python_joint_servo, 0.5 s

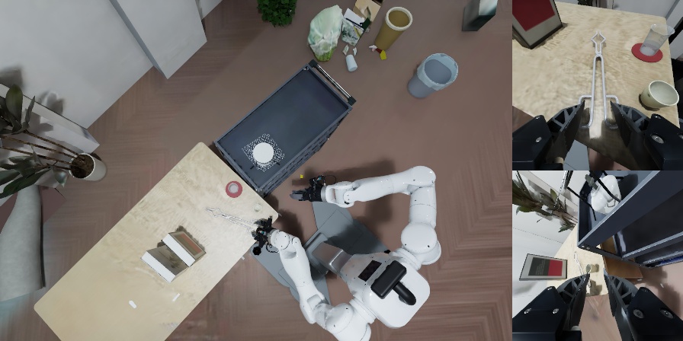R joints -49 -32 24 -119 130 -3 -34, 452 -49 156, 61 53 -59, -14 -66 -73, 22. L joints 87 -78 -70 -103 -58 39 68, 464 203 31, 59 26 -76, 42 -91 1, 41. Camera 493 166 1544, 12 -12 -99, -71 -71 0
right.servo_j([-0.847, -0.553, 0.415, -2.081, 2.272, -0.050, -0.600])
right.gripper.move(0.022)
left.servo_j([1.518, -1.364, -1.222, -1.796, -1.016, 0.686, 1.183])
left.gripper.move(0.041)

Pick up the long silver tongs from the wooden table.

left.servo_j([1.501, -1.361, -1.201, -1.705, -0.985, 0.630, 1.123])
left.gripper.move(0.000)
